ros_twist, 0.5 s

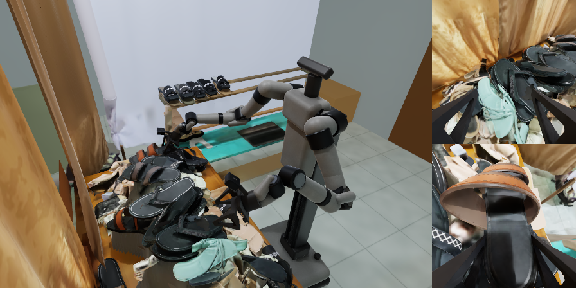R 601 -451 161, 65 -11 -75, -11 -99 6, 71. L 582 300 413, 82 -35 -45, -43 -90 -9, 89. Base. Camera 802 825 1056, -31 -76 -56, -93 38 0

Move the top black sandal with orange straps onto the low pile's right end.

right_twist: {linear: {x: 0.000, y: 0.003, z: -0.023}, angular: {x: 0.00, y: 0.00, z: 0.00}}
right_gripper: {position: 0.031}
left_twist: {linear: {x: 0.000, y: 0.000, z: 0.000}, angular: {x: 0.00, y: 0.00, z: 0.00}}
left_gripper: {position: 0.089}
cmd_vel: {linear: {x: 0.000, y: 0.000}, angular: {z: 0.000}}
